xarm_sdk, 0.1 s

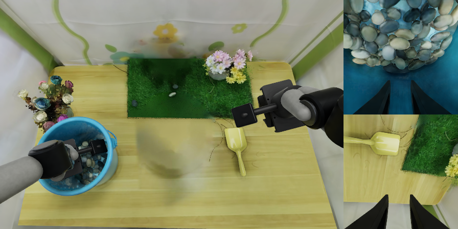R 391 -191 241, 15 0 -99, 96 25 14, 26. L 277 355 74, -11 22 -97, -91 -41 1, 25. Camera 219 35 731, 33 2 -95, 1 -100 -2
right.set_servo_cartesian([390.9, -191.3, 241.4, 171.7, 2.1, 104.6])
right.set_gripper_position(249)
left.set_servo_cartesian([276.6, 355.4, 73.8, 179.2, 14.0, -66.2])
left.set_gripper_position(236)

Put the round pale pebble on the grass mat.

right.set_servo_cartesian([390.8, -191.4, 241.3, 171.7, 2.1, 104.6])
right.set_gripper_position(248)
left.set_servo_cartesian([279.5, 354.3, 66.9, 179.2, 13.6, -66.2])
left.set_gripper_position(246)
